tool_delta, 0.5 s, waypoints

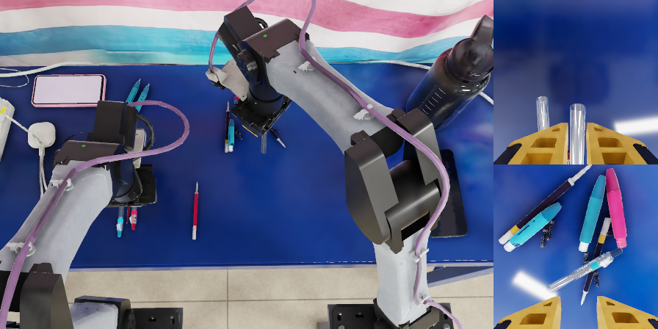R 35 781 360, -2 100 5, 62 -2 79, 21. L -190 812 232, -1 99 14, 100 1 3, 8. Camera 847, 1 94 33, 100 -1 0

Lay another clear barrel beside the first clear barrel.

R495495515500497610501 L501501502499501502492
